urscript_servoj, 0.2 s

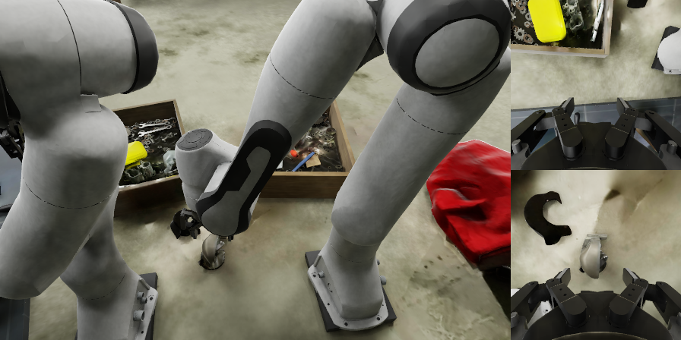R joints 49 -10 27 -165 12 156 33, 100 44 103, 0 0 -100, -22 -97 1, 85. L joints 67 -34 -32 -151 -20 116 81, 304 481 275, -4 -4 -100, -97 -23 5, 70. Camera -356 -4 794, 70 -10 -71, -14 -99 0
servoj([0.8604, -0.1688, 0.4638, -2.8862, 0.2011, 2.7250, 0.5790]) # right
rq_move(0) # right
servoj([1.1646, -0.5990, -0.5642, -2.6356, -0.3465, 2.0283, 1.4122]) # left
rq_move(46) # left

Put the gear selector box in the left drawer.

servoj([0.8460, -0.1155, 0.4824, -2.8830, 0.1551, 2.7748, 0.6238]) # right
servoj([1.1904, -0.6242, -0.5545, -2.6734, -0.3578, 2.0756, 1.3736]) # left
